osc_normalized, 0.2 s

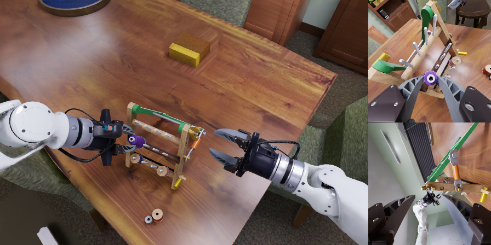R 449 35 224, 16 99 1, -28 6 -96, 57. L 413 267 179, 51 -45 -74, -85 -38 -36, 28. Camera 84 6 804, 56 18 -81, 30 -95 0

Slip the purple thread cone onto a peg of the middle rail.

[0.000, 0.000, 0.000, 0.000, 0.000, 0.000, -0.40, 0.003, -0.001, -0.007, 0.000, 0.000, 0.000, 1.00]
